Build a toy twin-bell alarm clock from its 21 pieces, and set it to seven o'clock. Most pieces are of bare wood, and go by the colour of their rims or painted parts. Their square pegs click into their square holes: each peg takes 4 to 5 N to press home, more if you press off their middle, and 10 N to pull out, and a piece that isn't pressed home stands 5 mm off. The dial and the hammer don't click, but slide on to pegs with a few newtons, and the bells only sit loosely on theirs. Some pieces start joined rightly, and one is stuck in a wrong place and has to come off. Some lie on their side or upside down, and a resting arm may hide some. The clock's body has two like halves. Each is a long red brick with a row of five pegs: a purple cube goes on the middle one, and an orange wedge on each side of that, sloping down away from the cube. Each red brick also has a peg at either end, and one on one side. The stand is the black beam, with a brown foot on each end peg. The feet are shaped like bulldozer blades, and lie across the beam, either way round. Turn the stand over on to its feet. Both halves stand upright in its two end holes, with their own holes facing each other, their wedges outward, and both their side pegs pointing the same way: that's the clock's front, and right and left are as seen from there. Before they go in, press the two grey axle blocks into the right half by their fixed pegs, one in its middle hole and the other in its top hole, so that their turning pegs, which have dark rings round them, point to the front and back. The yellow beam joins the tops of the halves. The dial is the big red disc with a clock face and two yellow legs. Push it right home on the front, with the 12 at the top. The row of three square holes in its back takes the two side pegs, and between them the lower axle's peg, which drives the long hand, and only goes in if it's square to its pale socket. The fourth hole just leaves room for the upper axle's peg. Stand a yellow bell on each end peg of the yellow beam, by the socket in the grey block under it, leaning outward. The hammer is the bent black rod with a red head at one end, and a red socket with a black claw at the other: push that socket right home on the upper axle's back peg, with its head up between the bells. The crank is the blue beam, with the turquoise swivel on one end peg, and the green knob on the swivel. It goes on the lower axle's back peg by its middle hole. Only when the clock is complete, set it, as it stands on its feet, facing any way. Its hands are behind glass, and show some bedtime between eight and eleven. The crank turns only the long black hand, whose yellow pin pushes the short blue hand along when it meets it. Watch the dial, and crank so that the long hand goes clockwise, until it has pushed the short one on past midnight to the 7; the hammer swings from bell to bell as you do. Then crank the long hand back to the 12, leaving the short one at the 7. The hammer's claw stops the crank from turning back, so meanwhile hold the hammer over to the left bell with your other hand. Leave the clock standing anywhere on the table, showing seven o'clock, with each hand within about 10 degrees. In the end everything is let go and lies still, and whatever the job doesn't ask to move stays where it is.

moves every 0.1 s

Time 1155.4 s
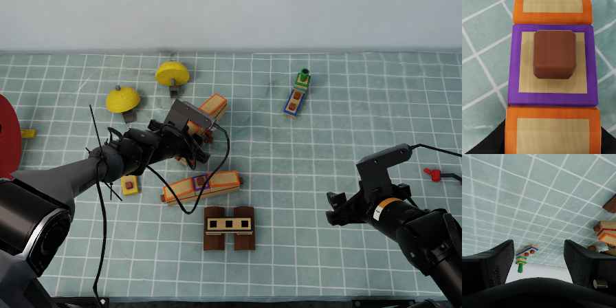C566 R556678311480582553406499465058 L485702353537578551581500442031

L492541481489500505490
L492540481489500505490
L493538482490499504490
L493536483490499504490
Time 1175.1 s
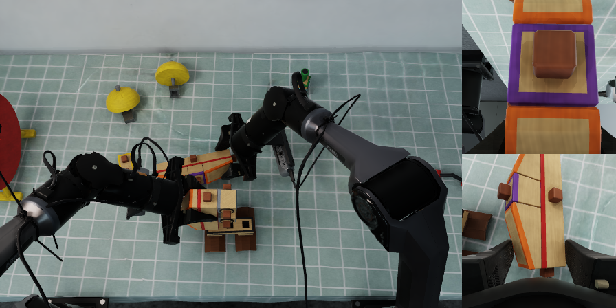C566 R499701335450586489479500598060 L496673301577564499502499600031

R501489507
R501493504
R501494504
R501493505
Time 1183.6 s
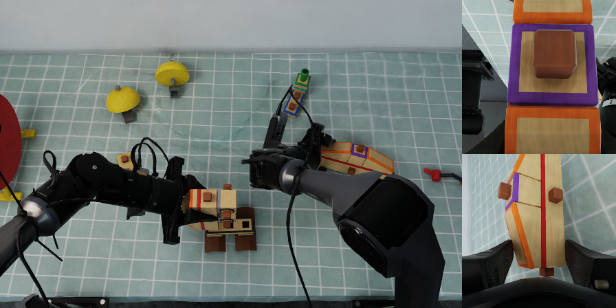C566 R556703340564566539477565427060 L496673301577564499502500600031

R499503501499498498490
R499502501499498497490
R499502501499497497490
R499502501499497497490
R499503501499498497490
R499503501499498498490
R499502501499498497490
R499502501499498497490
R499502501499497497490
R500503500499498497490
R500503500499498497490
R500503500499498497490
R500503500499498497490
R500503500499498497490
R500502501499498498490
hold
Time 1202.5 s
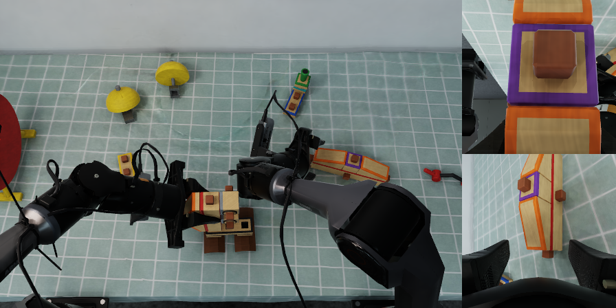C566 R549701337562566542481564426069 L497675301578563503498498600031

L500508499
L499510499
L499510499
L499510499
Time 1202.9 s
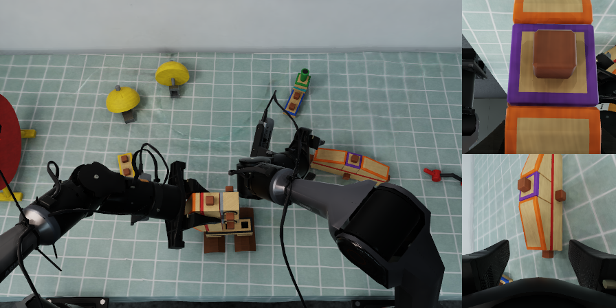C566 R549701337562566542481564426069 L497675301578562503498497600031

L499509500
L499509500
L498509500497499501490
L498509500497499501490
L499509500497499501490
L499509499497499501490
L499508500497498501490
L498508500497498501490
L498509500497498501490
L499508500497499501490
L499508500497498501490
L498508500497498501490
L498508500497498501490
L499508500497499501490
L499508500497499501490
L498508500497498501490
L498508500497498501490
L499509500497498501490
L499508500497499501490
L498508500497499501490
L498508500497498501490
L499508500497498501490
L499508500497499501490
L498505500498498501490
L497502500498498501490
L497500500498498501490
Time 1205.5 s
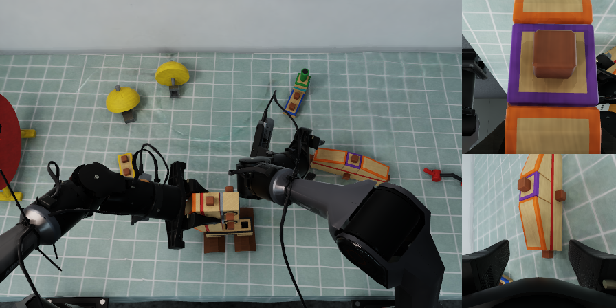C566 R549701337562566542481564426069 L497675301578562503498498600031

L497499501498498501490
L498499501
hold
hold
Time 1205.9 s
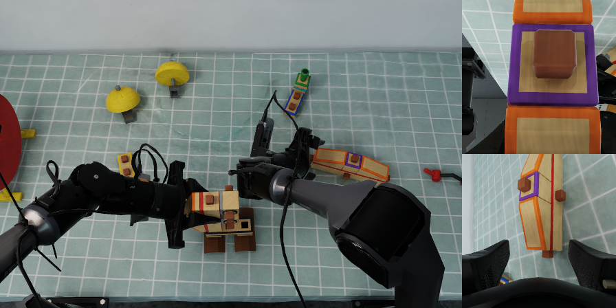C566 R549701337562566542481564426069 L497674301578563503497499600031

hold
hold
hold
hold
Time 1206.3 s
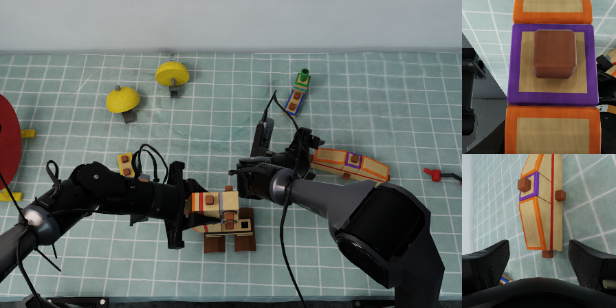C566 R549701337562566542481564426069 L497674301578563503497499600031

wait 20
L500501499
L500502498
L500503499
L499504499
L499504499
L500505499
L500506498
L499507499
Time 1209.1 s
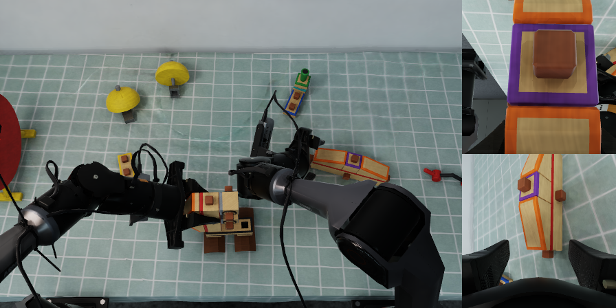C566 R549701337562566542481564426069 L497675300578563503498498600031

L499509499
L500510499
L500509499
L499509500
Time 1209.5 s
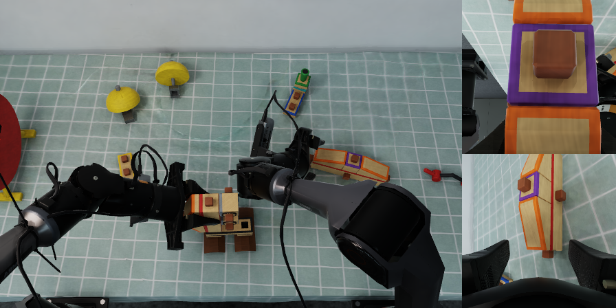C566 R549701337562566542481564426069 L497675300578563503498497600031

L499508500
L499508500
L500508500
L499508500
L499508500
L499508500
L499508500
L499508500
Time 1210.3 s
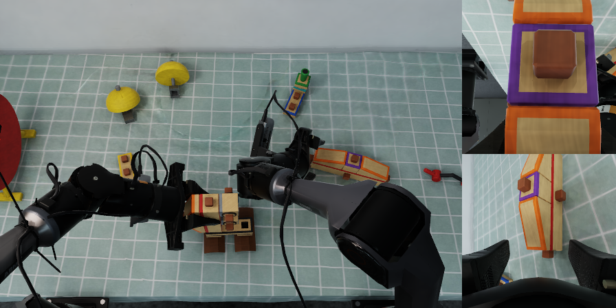C566 R549701337562566542481564426069 L497675300578562503498498600031

L499507500
L499507500
L499507499
L498507499
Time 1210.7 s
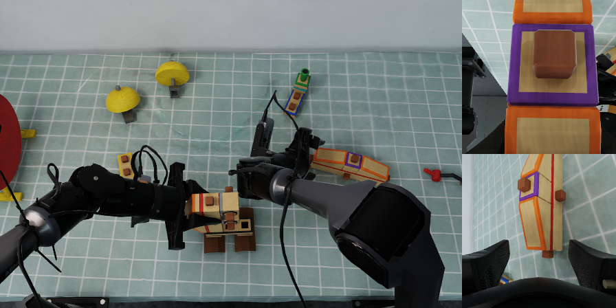C566 R549701337562566542481564426069 L497675300579562504497498600031

L498506499
L498506499
L498506499
L498507499
L498507499
L498506499
L498506499
L498506499
L498506499
L498506499
L498506499
L498505499
L497505498498500503490
L497505499498500503490
L498505500
L498504500
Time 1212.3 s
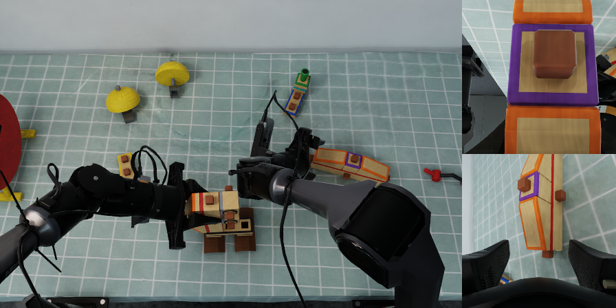C566 R549701337562566542481564426069 L497675301579562504495499600031

L497505500
L496505500
L495505499
L495504499
L495504498
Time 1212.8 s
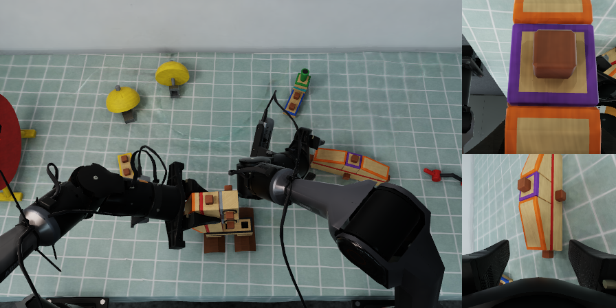C566 R549701337562566542481564426069 L497675301579562504495500600031

L495505497
L496505496
L497504496
L498504495
L498505496
L499505497
L500504497
L500504497
L500504498
L499504499
L498504500
L497504501
L496504501
L495505501
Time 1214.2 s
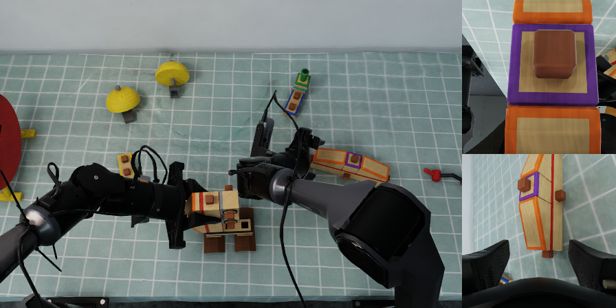C566 R549701337562566542481564426069 L497675301578562504495500600031

L495505500
L494504498
L495504497
L495505496
L497505496
L498505496
L498505497
L498504498
L498504497
L498504497
L498504497
L498504497
L498504497
L498504497
L498504497
L498504497
L498504497
L498504497
L498504497
L498504497
L498504497
L498504497
L498504497
L498504497
L498504497
L498504497
L498504497
L498504497
L498504497
L498504497
L498504497
L498504497
L498504497
L499500499500501501490
L500495500500500500490
L499493499501501500490
